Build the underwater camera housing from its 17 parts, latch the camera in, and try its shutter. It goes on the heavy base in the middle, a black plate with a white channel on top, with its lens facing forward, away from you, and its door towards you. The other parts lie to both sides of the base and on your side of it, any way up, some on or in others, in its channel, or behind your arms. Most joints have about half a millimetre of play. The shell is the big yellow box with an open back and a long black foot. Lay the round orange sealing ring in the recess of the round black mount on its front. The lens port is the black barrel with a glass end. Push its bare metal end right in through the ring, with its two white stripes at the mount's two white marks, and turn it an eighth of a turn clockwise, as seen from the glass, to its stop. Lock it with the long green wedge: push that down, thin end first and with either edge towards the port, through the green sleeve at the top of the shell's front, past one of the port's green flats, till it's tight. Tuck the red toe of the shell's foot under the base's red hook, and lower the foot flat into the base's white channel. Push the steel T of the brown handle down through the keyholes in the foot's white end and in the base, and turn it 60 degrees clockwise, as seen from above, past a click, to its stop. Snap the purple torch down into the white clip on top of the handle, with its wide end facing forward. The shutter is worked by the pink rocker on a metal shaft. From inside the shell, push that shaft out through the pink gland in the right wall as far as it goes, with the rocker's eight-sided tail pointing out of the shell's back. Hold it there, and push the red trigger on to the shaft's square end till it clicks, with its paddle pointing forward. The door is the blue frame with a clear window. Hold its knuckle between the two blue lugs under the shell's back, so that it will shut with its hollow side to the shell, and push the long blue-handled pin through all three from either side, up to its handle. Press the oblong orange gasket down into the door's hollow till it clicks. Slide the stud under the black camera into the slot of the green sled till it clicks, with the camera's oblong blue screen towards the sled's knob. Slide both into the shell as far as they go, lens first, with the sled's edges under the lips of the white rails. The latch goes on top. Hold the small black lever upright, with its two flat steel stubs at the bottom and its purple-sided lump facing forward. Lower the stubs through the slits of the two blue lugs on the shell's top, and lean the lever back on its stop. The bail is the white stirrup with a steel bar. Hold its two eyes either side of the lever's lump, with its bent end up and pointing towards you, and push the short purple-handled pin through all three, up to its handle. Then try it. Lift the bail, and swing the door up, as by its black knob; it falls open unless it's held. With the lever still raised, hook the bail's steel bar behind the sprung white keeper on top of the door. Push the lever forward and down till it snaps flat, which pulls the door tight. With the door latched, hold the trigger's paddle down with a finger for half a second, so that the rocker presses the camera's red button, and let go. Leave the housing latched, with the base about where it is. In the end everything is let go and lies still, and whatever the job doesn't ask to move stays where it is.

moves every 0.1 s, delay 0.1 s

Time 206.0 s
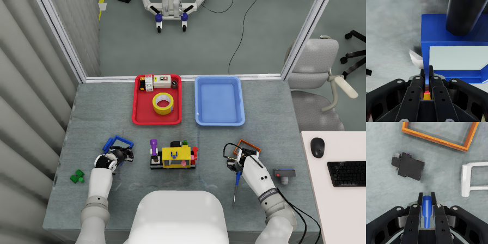C560 R567815360500600504596501474016e583746296 L437820394531571563590500456007e425754301

L502500500
hold
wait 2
L500496500
L500491500
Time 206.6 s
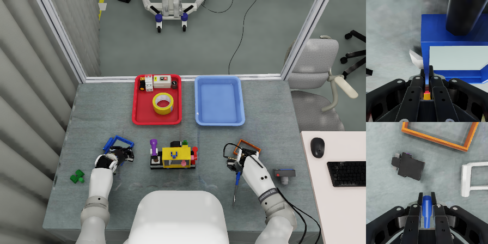C560 R567815360500600504596501474016e583746296 L438820394531571563590500456007e425754300

L500483500
L498477500
L510465502508510500494
L524456504515520501494
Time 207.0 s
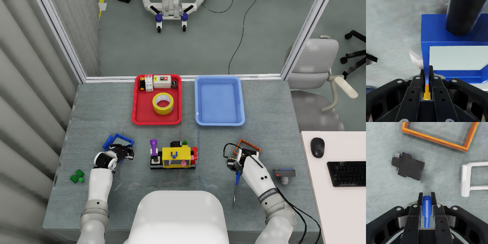C560 R567815360500600504596501474016e583746296 L440812394533570563588500453007e424757297

L528453501516521501494
L527453499515521501494
L527454494514520500494
L527453492514519500494
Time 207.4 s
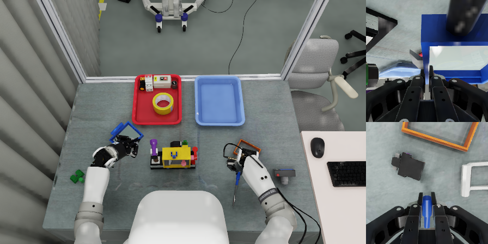C560 R567815360500600504596501474016e583746296 L452793393554555563570513429007e419757295

L530455487513519498494
L531458482511519497494e479490500
L533463476510518495494e477490498
L531469472509517494494
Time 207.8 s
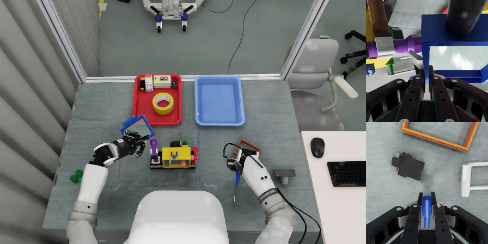C560 R567815360500600504596501474016e583746296 L467774386573541554548524416007e414755294

L533472467507517492494
L533474465505517492494
L532474463505517491494e485492499
L532473463505516491494e483489501
